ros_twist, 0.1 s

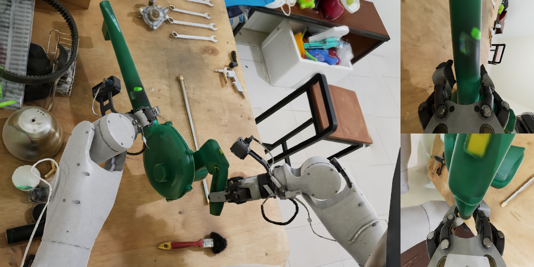R 299 -170 159, 8 74 -67, 48 -62 -63, 34. L 533 -49 107, 55 -59 -59, 14 -63 77, 54. Camera 136 208 863, 37 -43 -82, -18 -90 40

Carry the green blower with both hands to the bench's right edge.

right_twist: {linear: {x: 0.000, y: 0.000, z: 0.000}, angular: {x: 0.00, y: 0.00, z: 0.00}}
right_gripper: {position: 0.000}
left_twist: {linear: {x: 0.000, y: 0.000, z: 0.000}, angular: {x: 0.00, y: 0.00, z: 0.00}}
left_gripper: {position: 0.013}
